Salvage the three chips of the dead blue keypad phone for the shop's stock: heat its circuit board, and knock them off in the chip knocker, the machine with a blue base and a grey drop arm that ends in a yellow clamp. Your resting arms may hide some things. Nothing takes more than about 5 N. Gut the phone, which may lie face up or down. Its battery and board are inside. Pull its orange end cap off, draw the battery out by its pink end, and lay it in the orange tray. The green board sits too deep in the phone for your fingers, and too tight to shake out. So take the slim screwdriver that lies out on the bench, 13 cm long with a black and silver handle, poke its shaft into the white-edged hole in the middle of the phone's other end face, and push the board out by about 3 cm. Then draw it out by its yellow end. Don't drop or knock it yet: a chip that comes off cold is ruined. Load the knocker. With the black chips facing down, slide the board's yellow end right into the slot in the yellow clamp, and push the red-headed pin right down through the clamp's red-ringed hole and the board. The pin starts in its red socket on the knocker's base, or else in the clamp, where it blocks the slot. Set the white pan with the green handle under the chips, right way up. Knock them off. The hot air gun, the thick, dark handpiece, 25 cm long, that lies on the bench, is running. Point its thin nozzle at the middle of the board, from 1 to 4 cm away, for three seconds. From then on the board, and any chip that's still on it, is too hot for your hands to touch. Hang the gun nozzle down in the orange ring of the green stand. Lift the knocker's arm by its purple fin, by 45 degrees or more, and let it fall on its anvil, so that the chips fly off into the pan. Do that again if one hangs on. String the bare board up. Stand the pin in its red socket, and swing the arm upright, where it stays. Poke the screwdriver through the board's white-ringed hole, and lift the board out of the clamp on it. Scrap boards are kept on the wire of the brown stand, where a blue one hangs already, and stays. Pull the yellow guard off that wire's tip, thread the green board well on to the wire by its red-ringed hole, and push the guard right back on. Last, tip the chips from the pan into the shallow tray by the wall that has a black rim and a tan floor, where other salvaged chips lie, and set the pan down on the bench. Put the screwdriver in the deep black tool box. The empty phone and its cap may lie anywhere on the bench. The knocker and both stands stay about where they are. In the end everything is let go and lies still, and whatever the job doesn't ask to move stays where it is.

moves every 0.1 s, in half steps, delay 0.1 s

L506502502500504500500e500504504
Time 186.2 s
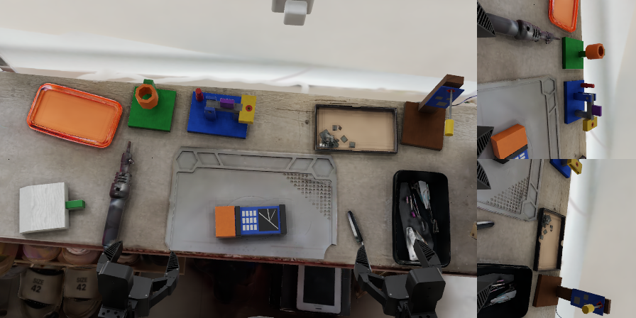C575 R568749281491555583599499511095e575686150 L456757280517560578598498481095e436685154

L526510506498512500500e499516512
L551522513496522500500e496532526
L575532519494532500500e495548540
L587538521490542503500e493560555
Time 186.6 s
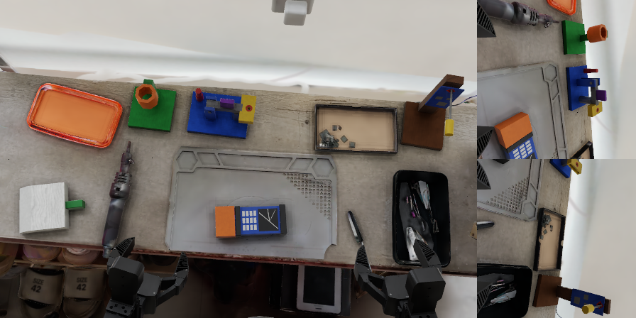C575 R568749281491555583599499511095e575686150 L464760281526562574595498469095e436689157

L594540522488548505500e492566569
L586540525487548509500e491568583
L574542523485548513500e490568593
L556536527483546517500e488562603
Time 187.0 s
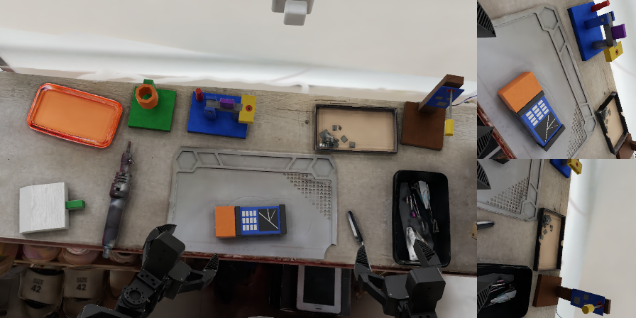C575 R568749281491555583599499511095e575686150 L481769283544571555580497440095e434701171

L534528530481540519500e489556611
L512516539483534521500e489546615
L495506544485526523500e489536615
L481494549486518525500e489526613
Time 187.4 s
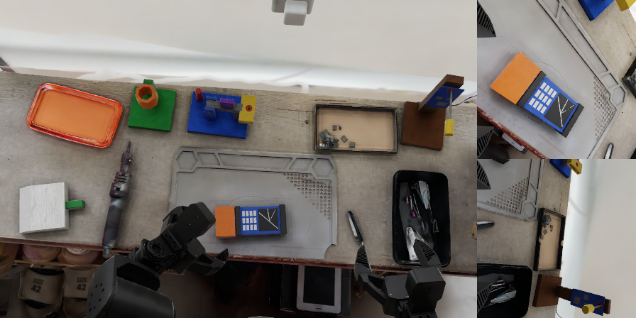C575 R568749281491555583599499511095e575686150 L486775288545584531561497421095e432712192

L475480552487512523500e491516609
L473472556491506521500e492508599
L473470552495502516500e491502585
L479470543497498512500e492496569
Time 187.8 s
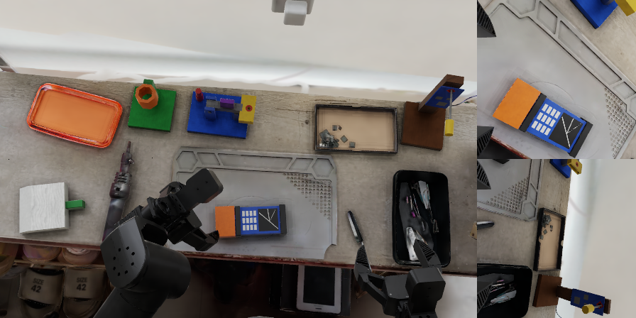C575 R568749281491555583599499511095e575686150 L481772297534592520555498417095e431715212

L480474533499498510500e493496551
L489482521e496496530
L495494510e499498512
L498500504
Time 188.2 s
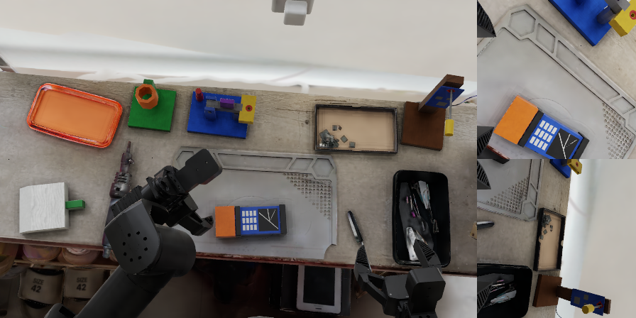C575 R568749281491555583599499511095e575686150 L478768302529594519556499417095e429714221

hold
hold
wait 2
L504498502e500500504
L514498505502508500500e497498510
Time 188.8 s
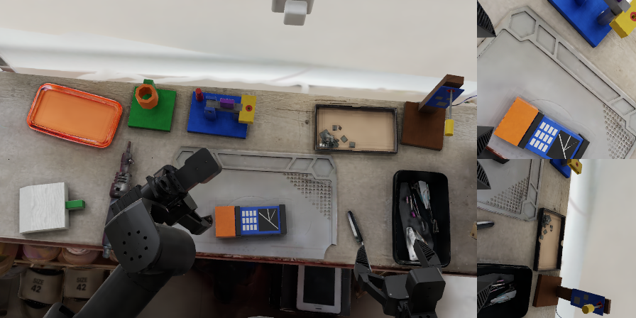C575 R568749281491555583599499511095e575686150 L478768303528594519556500417095e429714221

L529498510506518502500e489494521
L541498513508526501500e482490531
L551496515508534501500e478486539
L557498512510540501500e473480548
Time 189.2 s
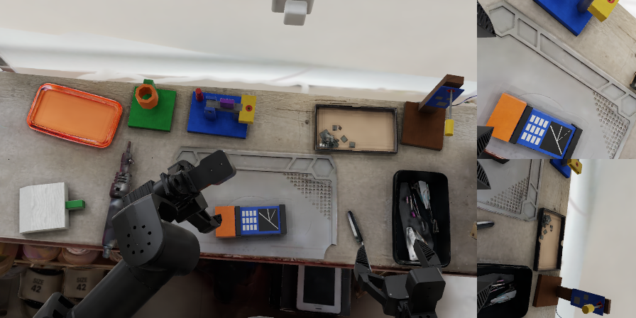C575 R568749281491555583599499511095e575686150 L485768304531593518544503410095e427713226

L561502506512542501500e469474552
L560504498510544501500e465470554
L557508488508544499500e464464558
L547514481508542498500e459458557
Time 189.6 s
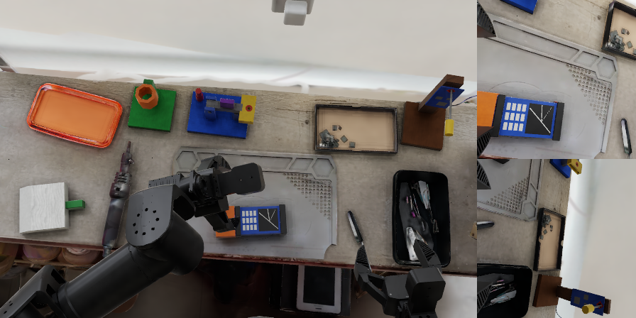C575 R568749281491555583599499511095e575686150 L498768304537592514515509402095e421707236

L532520472504538498500e457452553
L518522467502534496500e457448551
L504520466498526494500e457444545
L488520465496518494500e456440539
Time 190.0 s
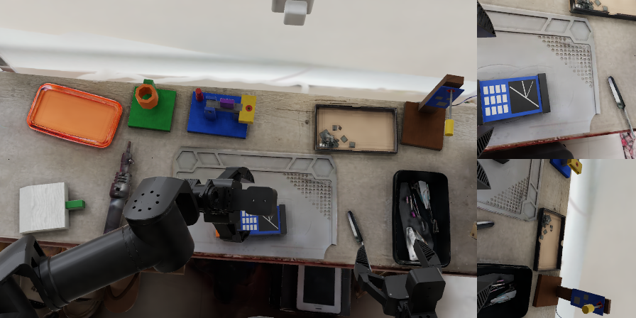C575 R568749281491555583599499511095e575686150 L506772297544590506490511401095e413698246

L478518469494510492500e458440533
L466514474492502493500e459440525
L459508485492496493500e461442518
L457504493492490493500e465446514
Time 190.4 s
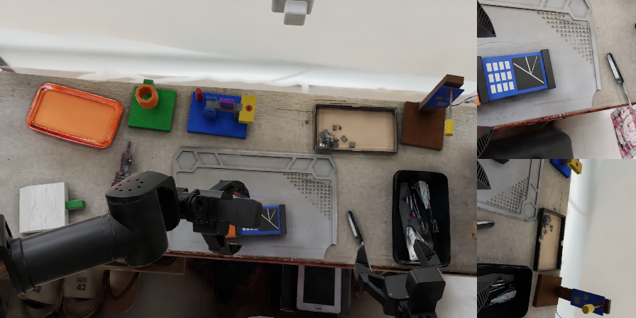C575 R568749281491555583599499511095e575686150 L502775291550587498485507401095e405687252

L456500501492484493500e468450508
L458498507494482492500e472456504
L461496510496482494500e476462500
L467496510496484496500e482470499
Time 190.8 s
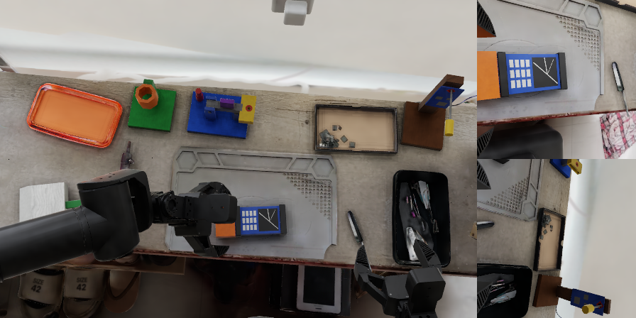C575 R568749281491555583599499511095e575686150 L495774290556583499496502400095e399677254

L475496510498488496500e486478499
L485496509498492498500e492486499
L490500505e496494498
hold
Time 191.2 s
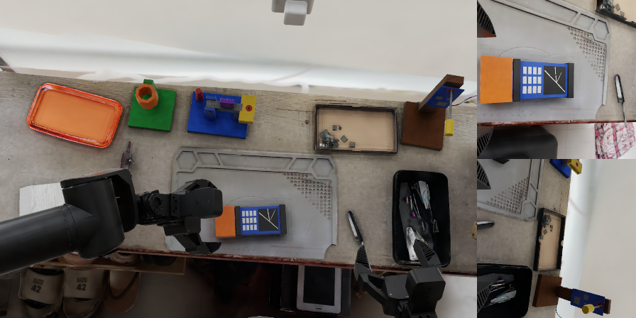C575 R568749281491555583599499511095e575686150 L491774292557582502503500400095e396673254

hold
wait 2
R490500505500498502500e502504504
R461502518504490506500e507518516
R420502537507478512500e516536533
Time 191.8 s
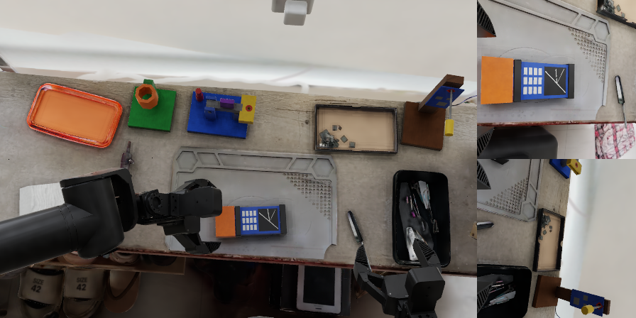C575 R567749282489554583599500513094e576688151 L491774292557582502504499400095e396673254

R385502551509466515500e525554551
R355498559513454517500e530564570
R335496554513446517500e536568588
R326494543513438513500e541566604
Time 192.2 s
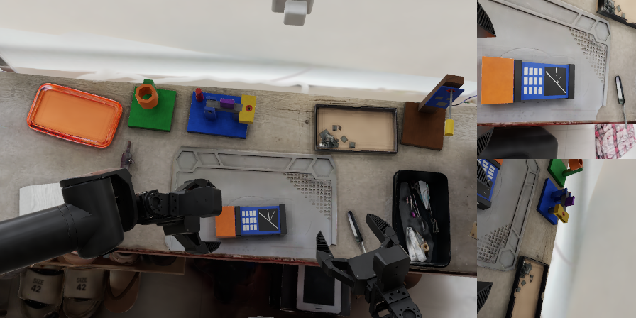C575 R542750292461546580592509539094e581698162 L491774292557582502504499400095e396673253

R327496527513432509500e545560617
R342508510512430501500e548550627
R367522492510428495500e549538635
R401538482509430487500e549522637
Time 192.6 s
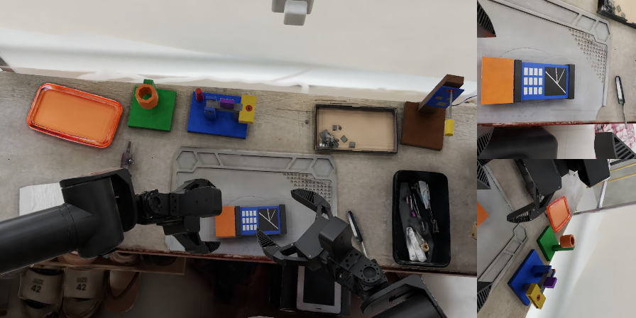C575 R509750295426538555562509578094e590708185 L491774292557582502504499400095e396673253

R441552482507434480500e547506635
R479564483502440472500e544494627
R516568493502448470500e541482618
R542566501500456468500e538474602
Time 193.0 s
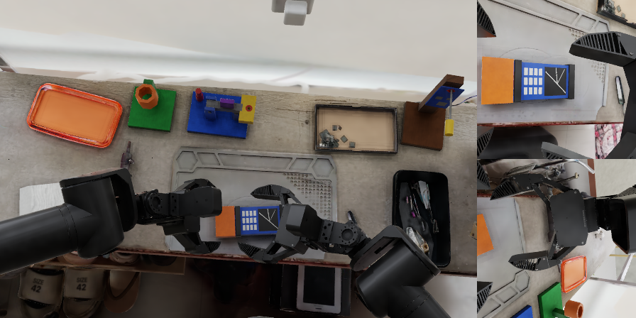C575 R498760291414548519522501598094e599710211 L491774292557582502504499400095e396673253

R561562508498466470500e533470586
R563548514500474474500e528470566
R555536513499482480500e521476547
R535518510499490488500e512486527
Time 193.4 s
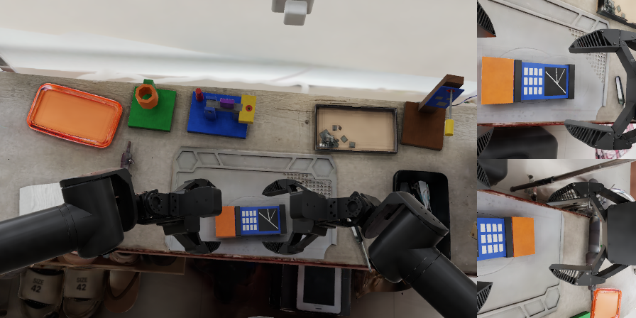C575 R509771292423564499499500600094e605705226 L491774292557582502504499400095e396673253

R514508503500496494500e505494512
R504504498
R500502498
hold
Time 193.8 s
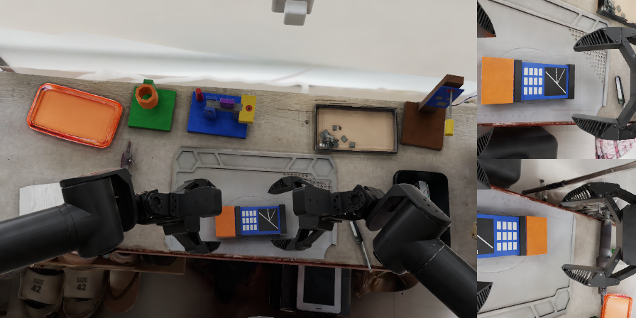C575 R512773293426567497496500600094e606703230 L491774292557582502504499400095e397674254

hold
R490526501 L510524501
R482552501 L518548503
R486556497 L518552497
R498546498 L506546494
R502526502 L500526496
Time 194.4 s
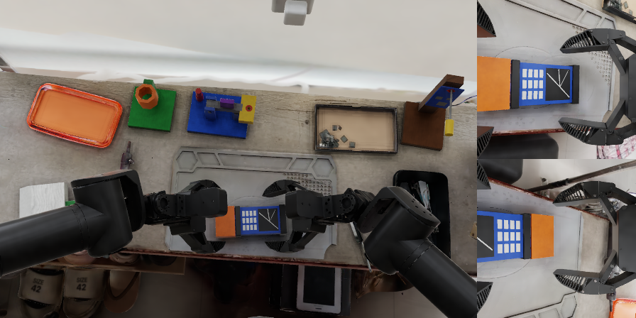C575 R510781293426567497496500600094e602705231 L493781293557582502504500400095e400677255

R500510502 L502510494
L506500496
L504500496
R498500500500498500460 L504500496500502500460
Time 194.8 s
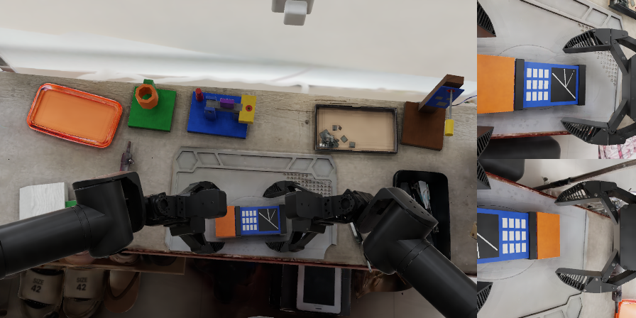C575 R510783293426567497496500600094e601706231 L492783293557582502505499400095e401679255

R498500500500498500460 L504500496500502500460
R500500500500500500460 L504500496500502500460
R500500500500500500460 L502500498500500500460
R500500500500500500460 L502500500500500500460
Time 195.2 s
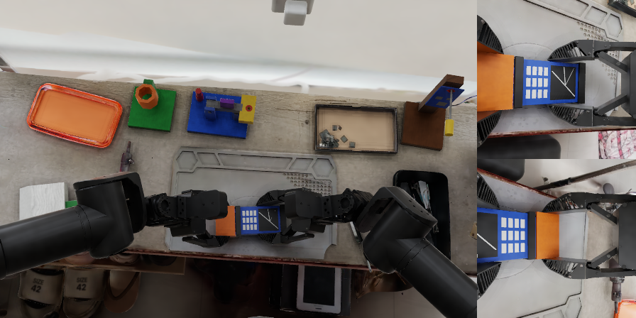C575 R510783293426567496495500600059e601706231 L493783293557582502504499400064e401679255

R500500500500500500460 L502500500500500500460
R500500500500500500460 L502500500500500500460
R500500500500500500460
L480500499
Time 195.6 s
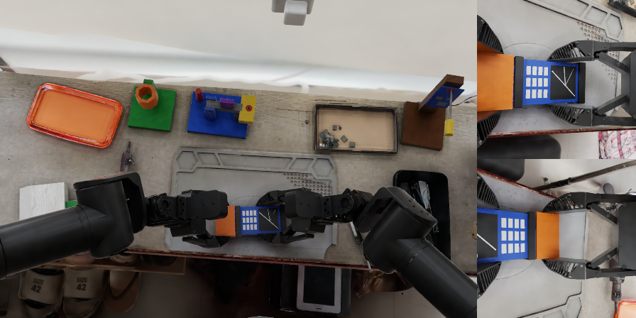C575 R510783293426567496495500600058e601706231 L493784293557582502504499400064e401678255

L460500499
L464502498
R504502502 L466502500
L468500498
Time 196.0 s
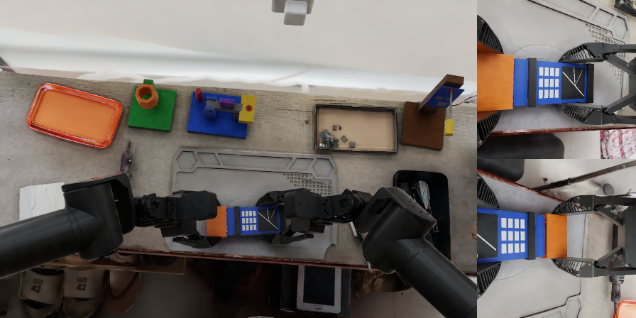C575 R509783293426567496495500600058e601706231 L488783292557582502504500400064e398677253

L462502500
L476502500
L482496499
L484490499
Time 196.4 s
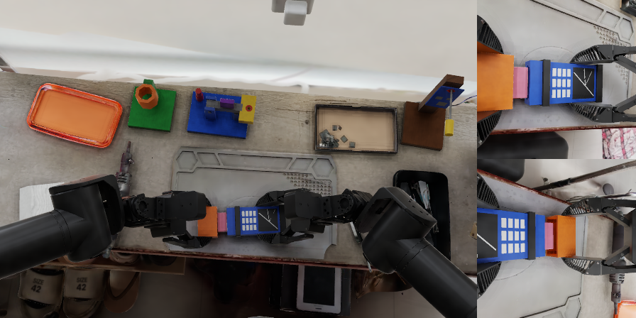C575 R510783293426567496495500600058e601706231 L483783292557582502504500400064e396676251

L486488501
L488486503
L488486503
L486486503
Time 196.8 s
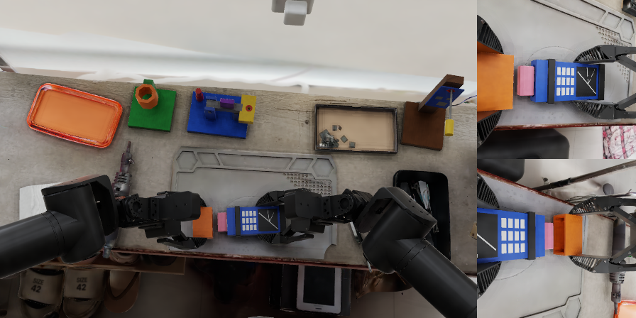C575 R510783293426567496495500600058e601706231 L480782292557582502504499400064e394674250

L490490503
L494494504
L498496504
L500496504
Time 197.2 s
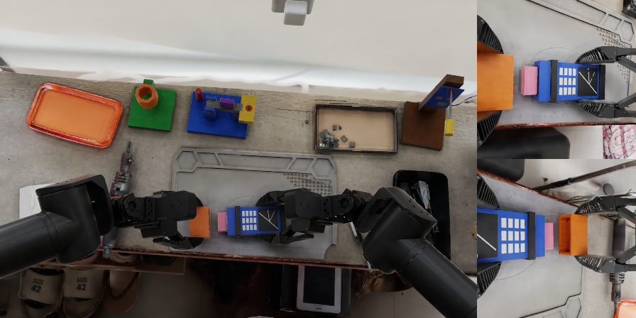C575 R510783293426567496495500600058e601706231 L479780292557582502504499400064e394673250

L498498502
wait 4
L498500530502496500490
L496500560502492500490
L496500564500492500490
L498500558500494500490
L497500552500494500490
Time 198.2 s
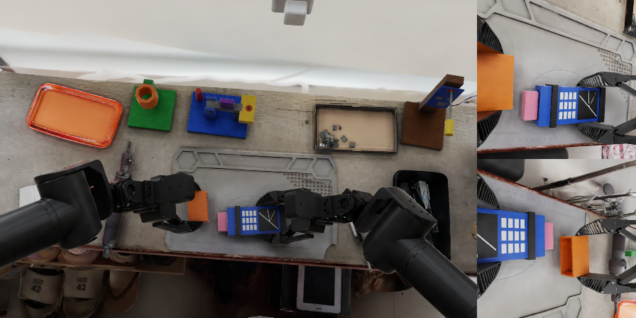C575 R510783293426567496495500600058e601706231 L478780301557582504508500400064e396674252

L499498548500494498490
L498500538
L500500524500496500490
L501502520
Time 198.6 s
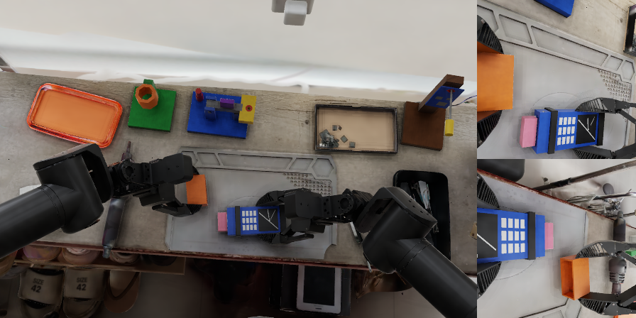C575 R510783293426567496495500600058e601706231 L477780309557582506511499401064e398675255

L501506518
L501506518
L501506516500498500490
L503506516
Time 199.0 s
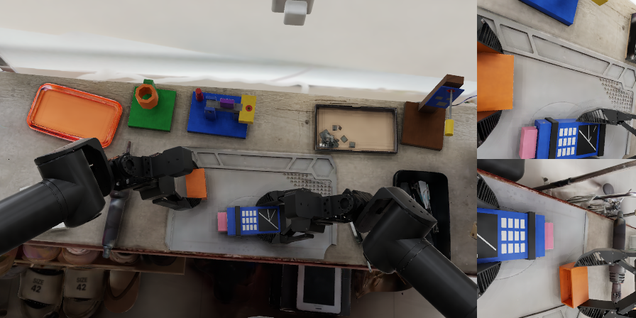C575 R510783293426567496495500600058e601706231 L477781313556582507512500401064e400676257

L503506514500496500490
L501504512
L500504506500498500516
L502504502500500498516
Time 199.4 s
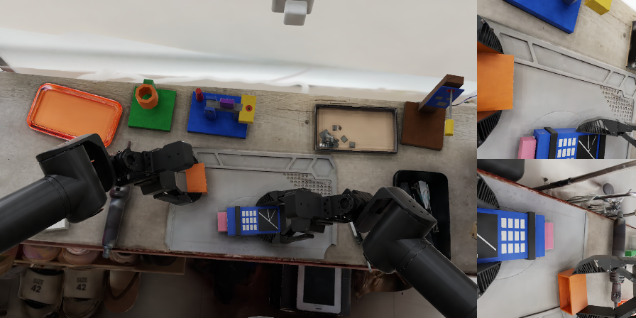C575 R510783293426567496495500600058e601706231 L477782316556582508514500401064e401676258

L504502498500500498515
L502502496498500500508
L502502496
hold
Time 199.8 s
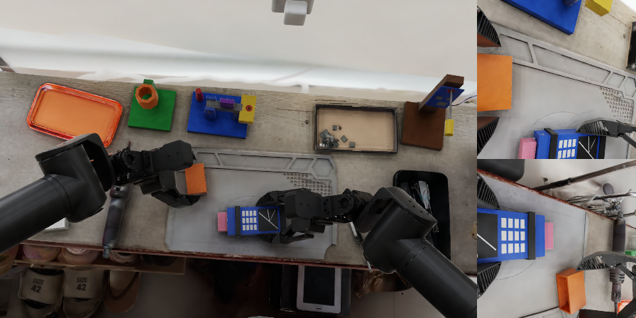C575 R510783293426567496495500600058e601706231 L477782316556582508514500401079e401677258

hold
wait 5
L503466490
L509430481500502500500
L520444465504506500490
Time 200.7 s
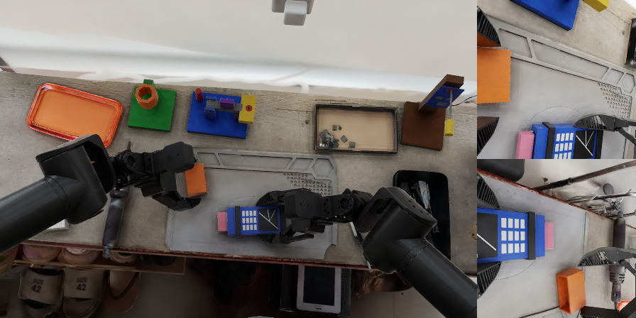C575 R510783293426567496495500600058e601706231 L477779313556582507514498401079e400675257

L529480448504508500490
L528504432498508500492
L513506453
L510504463500504500491
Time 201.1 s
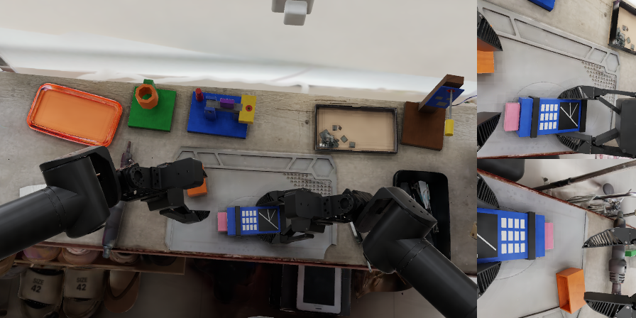C575 R510783293426567496495500600058e601706231 L483774304557582505509500400071e396672254

L510504465502504500491
L512506463500504500493
L506506472
L505504478500502502500
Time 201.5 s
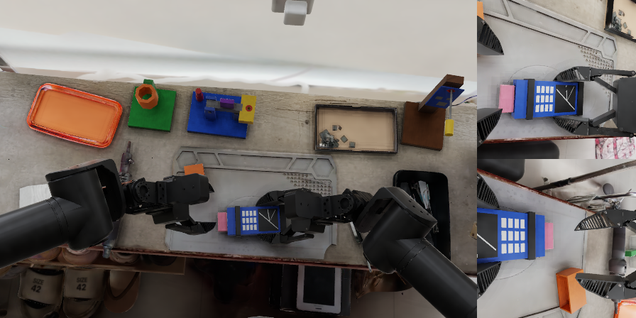C575 R510783293426567496495500600058e601706231 L486774298558582504507500400063e395672253

L503504482
L503502484500502500500
L501504484
L501504484500502500500
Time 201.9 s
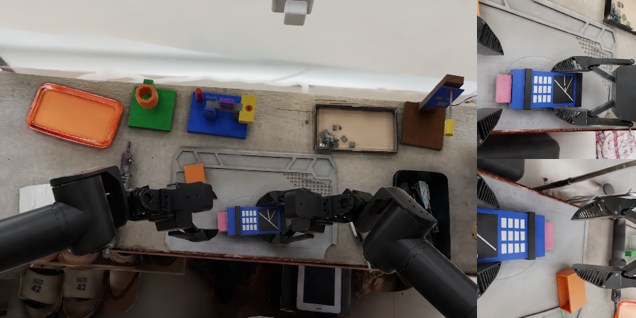C575 R510783293426567496495500600058e601706231 L487774295557582503506500400063e395672252

L503504484
L499502490
L498502496
L494502500
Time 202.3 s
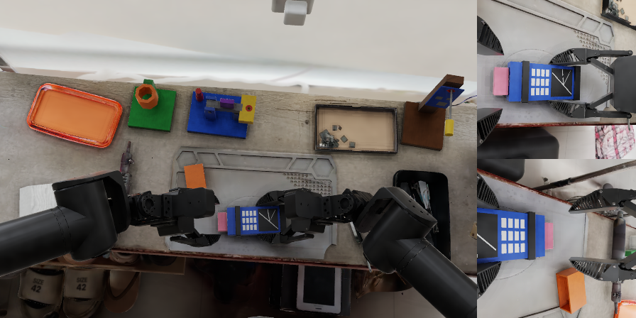C575 R510783293426567496495500600058e601706231 L488775292558582503505500400062e395673252

L494504500
L496504500
L496502500
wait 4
L504514502500502500500
L508524501
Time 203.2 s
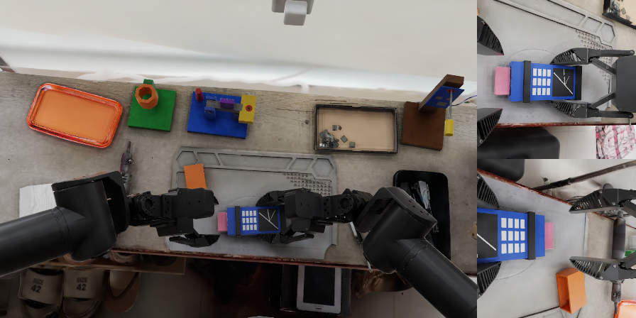C575 R510783293426567496495500600058e601706231 L488775292557582503505500400062e395673252

L512526497
L510522497
L508514499
L506512500
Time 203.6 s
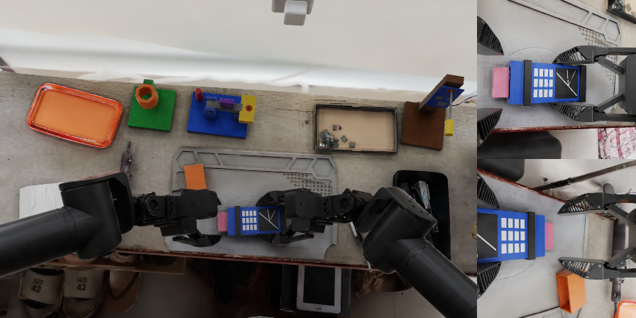C575 R510783293426567496495500600058e601706231 L489780293557582503504500400062e397675253

L504514500
L502516498
L502516498
L504512498
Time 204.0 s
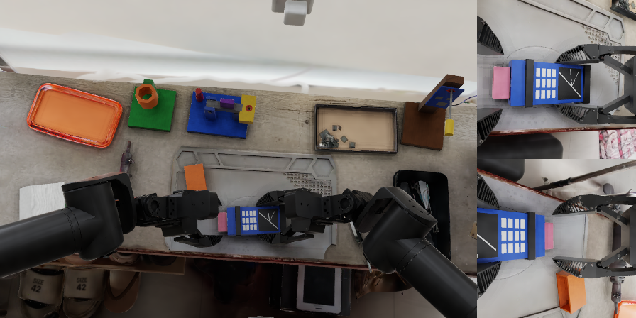C575 R510783293426567496495500600058e601706231 L489782293557582503504500400062e398677254

L504506498
L504502498
hold
hold
hold
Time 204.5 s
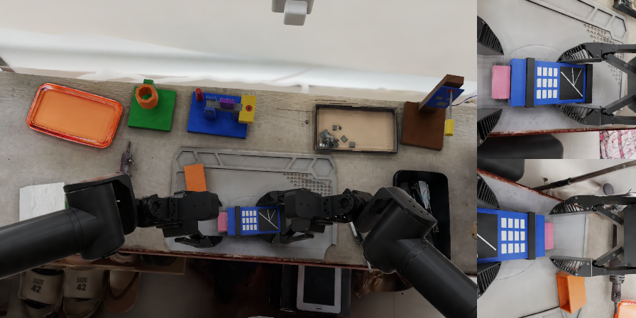C575 R510783293426567496495500600058e601706231 L489784292557582502504500400062e399678254

hold
hold
L500500500500502500460
L500500500500502500460
L500500502500500500460
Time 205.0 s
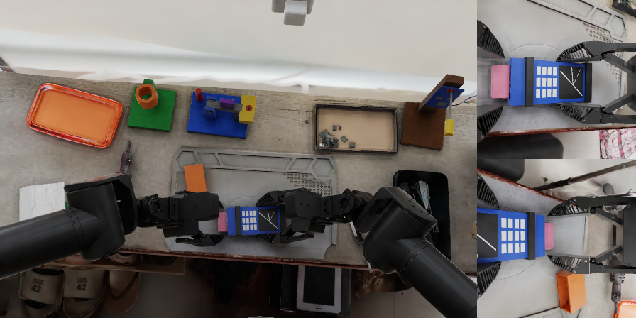C575 R510783293426567496495500600058e601706231 L489784292557582502504500400048e399678254

L500498502500500500461
L500498502500500500461
L500498502500500500461
L488498501
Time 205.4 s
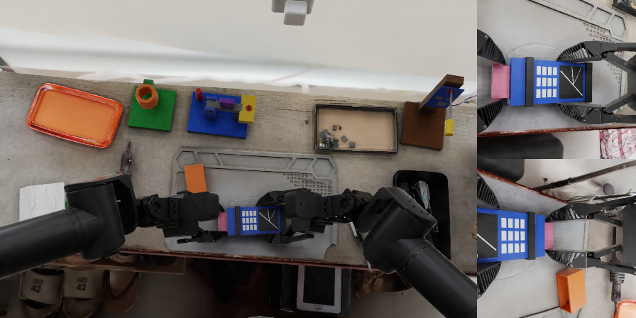C575 R510783293426567496495500600058e601706231 L489784292557582502504500400039e399678254

L478498499
L460500501
L450502499
L442502498
